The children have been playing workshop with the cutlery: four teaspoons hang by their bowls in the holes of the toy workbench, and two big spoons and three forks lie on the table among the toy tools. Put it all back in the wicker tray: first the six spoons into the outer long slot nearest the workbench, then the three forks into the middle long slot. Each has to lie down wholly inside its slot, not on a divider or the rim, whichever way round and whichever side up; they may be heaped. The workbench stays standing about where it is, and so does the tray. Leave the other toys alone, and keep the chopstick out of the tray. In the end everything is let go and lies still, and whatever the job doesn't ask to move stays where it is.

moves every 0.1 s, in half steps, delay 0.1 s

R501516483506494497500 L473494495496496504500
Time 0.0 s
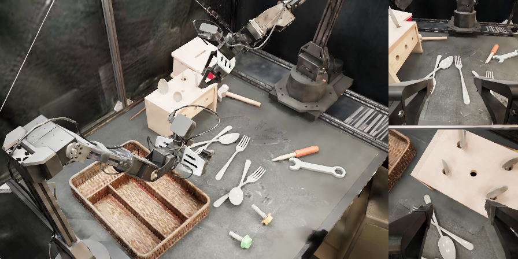C543 R505678494434575503516510598060 L506693444559538571423502563059

R500532467509488495500 L447488490490490507500
R503536451512484495500 L427476486488486508500
R504532442512482495500 L421472486490484507500
R502526441512482495500 L424478486490486507500
R496528443509484497500 L424478486491484505500
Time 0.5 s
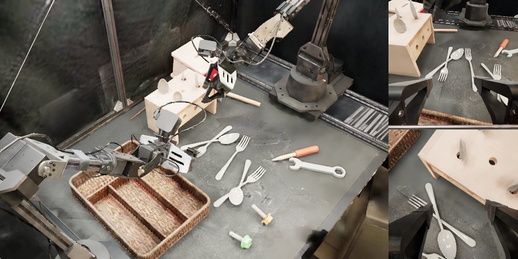C543 R507686486438579503506501600060 L493690441551546573417503556059

R491534449509486497500 L423478484491482505500
R489540447509486497500 L421478483493482504500
R489520461503492500500 L447486490496488504500
R484526471501492501470 L445484491496486504500
R478536477501494501470 L437484488496482504500
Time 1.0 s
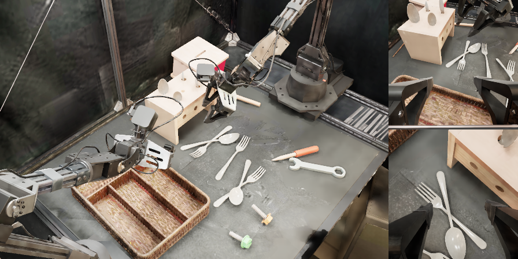C543 R507696477442581503495493600054 L478686438540552575411503545059

R476550474503492500482 L421480486494476505500
R479532481 L445486491496482504500
R476530486499496501500 L444488489495484507500
R472540490500496500500 L437486488495482507500
R468554492500496500500 L420480487494474505500
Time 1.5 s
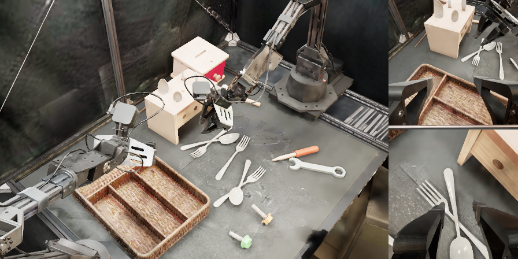C543 R505708473443582502488489599030 L464683435528555578405503532059

R472532496 L445488491496482504500
R479504498 L447484492494482503500
R483488499 L438482489491476503500
R484484501496504504500 L430476492491472503500
R486486499496504504500 L427468494491472503500
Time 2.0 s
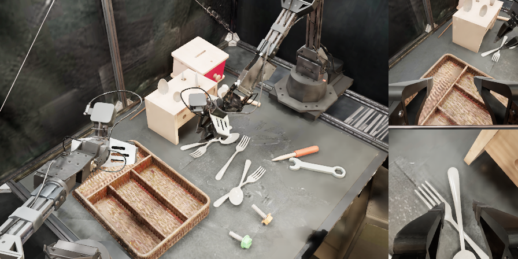C543 R503715472444583502485488598030 L449681431513561578401501515059

R484484501496504504500 L422466493490470504500
R487486501 L435470495491474503500
R493490501 L436468496496474501500
R496492498 L436468496500472500500
R497492497 L436468496501472501500
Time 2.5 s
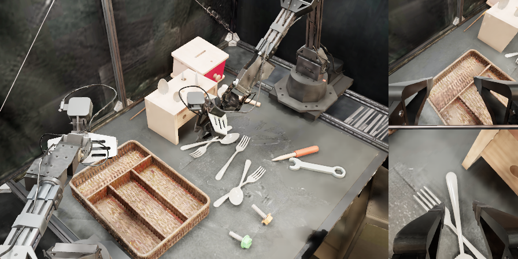C543 R502714473443582502487489598030 L434677428496567574400500494059

R499492499 L460474501504484502500
R499494499 L467476503504488502500
L467476503504488502500
L467476503504486502500
L472478505504488502500
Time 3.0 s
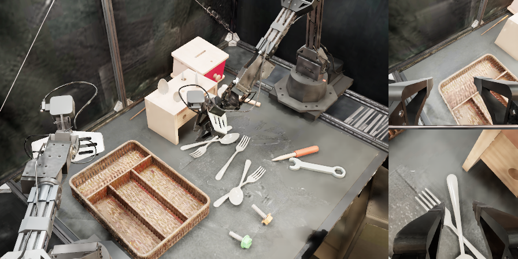C543 R501713472443582501487489599030 L425675426485567573402500480059

L477478505504492502500
L479480503504492502500
L480478505506492500500
L481480506506494500500
L481478506504492502500
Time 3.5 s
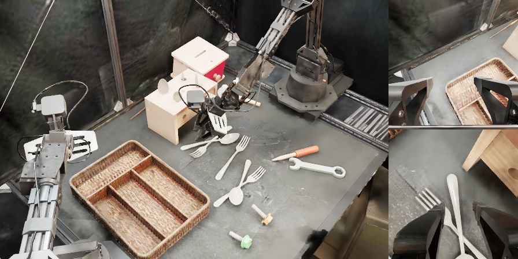C543 R501713472443582501487490599030 L421674425480566573404500474059

L486480508504496502500
L493482510
L497484508
L498484510
L498484510
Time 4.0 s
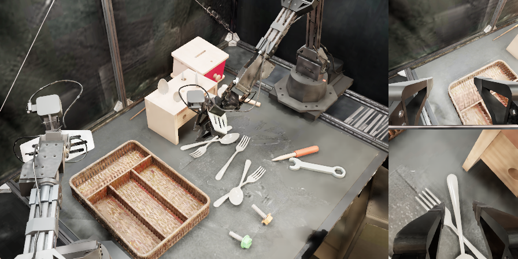C543 R501713472443582501487490599030 L419673424478565573404500471059

L498486510
L500490508
L500496506
hold
hold
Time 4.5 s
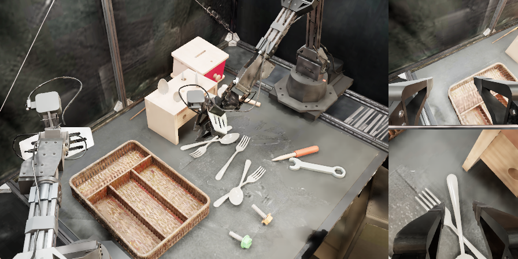C543 R501713472443582501487490599030 L419672425478564574404500471059

hold
hold
R492520500
R484538501
R482554501
R483558502
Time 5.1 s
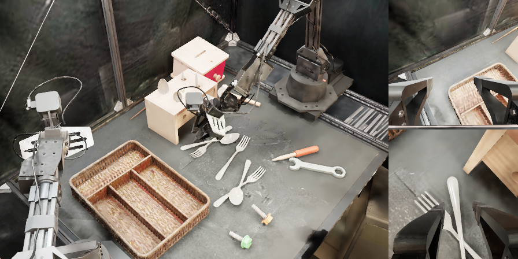C543 R500716472442582501487490599030 L419671426478564574404500471059

R487548501
R492538500
R494526500
R497520500
R501516501
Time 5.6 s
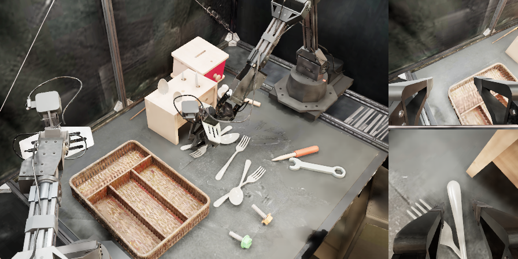C543 R497723472442582501486489599030 L419671426478564574404500471059

R501510501
R501510501
R501510501
R501510501501500499469
R501508501501502499469
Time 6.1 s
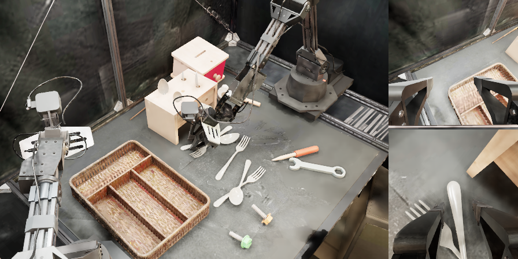C543 R497724472442582501486489598024 L419671426478564574404500471059

R500504500501502499483
R503504500501500499486
R503504500501500499486
R503504500501500499486
R506492500
R508478500
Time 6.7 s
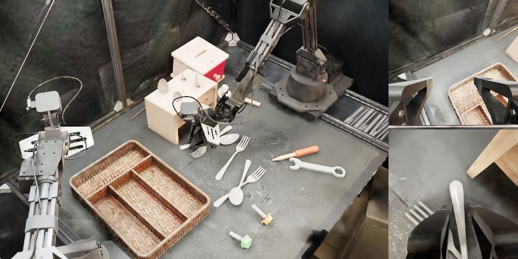C543 R497724472442582502487489599014 L419671426478564574404500471059

R516452499
R521428497
R530414494
R537414493
R530444497
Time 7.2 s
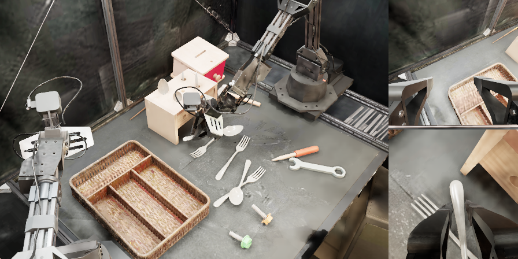C543 R500714473443582503488488599014 L419671426478564574404500471059

R519470496
R510488499
R507492499
R506492497
R506492497
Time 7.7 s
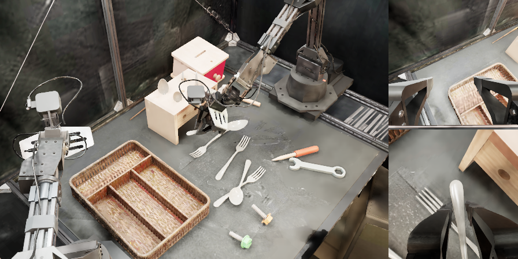C543 R502709473443582503489489599014 L419671426478564574404500471059

R504494496
R503496497
hold
hold
hold
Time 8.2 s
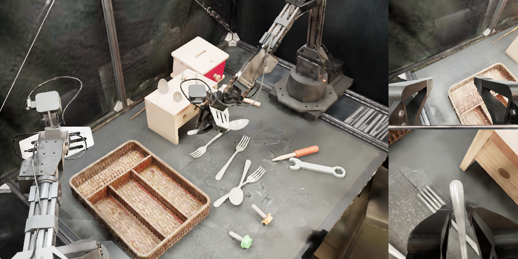C543 R503708472443582502487489599014 L419671426478564574404500471059

hold
R497488497496514501490
R493476490491526505490
R483462472486538508490
R470456456484540509490
R462462445486542508490
R457468436487542507490
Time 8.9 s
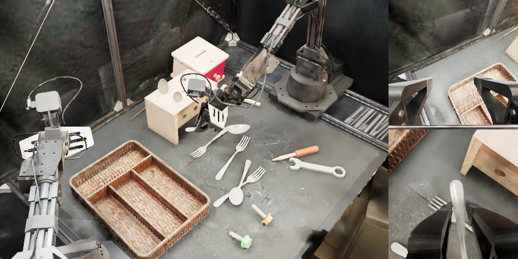C543 R501702468441580509510496599014 L419671426478564574404500471059

R452474430487542507490
R449480427487540507490
R461486446490528507490
R459492448490528507490
R453494440490534507490
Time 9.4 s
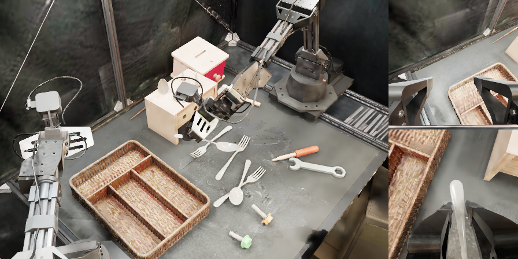C543 R492699456442579519537505593014 L419671426478564574404500471059

R461496449491528505490
R459502448490528507490
R451508442488532508490
R461508455491526505490
R459516459490528507490
